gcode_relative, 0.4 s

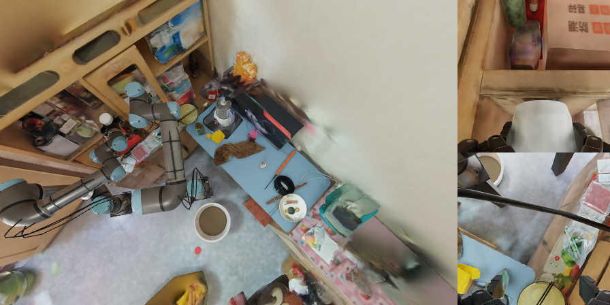R 417 -194 446, 0 1 -100, 50 87 1, 88. L 518 160 369, 77 47 -43, -52 85 0, 69. Camera -124 -517 1425, 26 -5 -96, -19 -98 0

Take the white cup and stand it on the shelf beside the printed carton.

T1 G91 G1 X0.0 Y0.4 Z0.0 A0.0 B0.0 C0.0 S87.2
T2 G91 G1 X14.5 Y8.8 Z-11.1 A0.0 B0.0 C0.0 S29.8
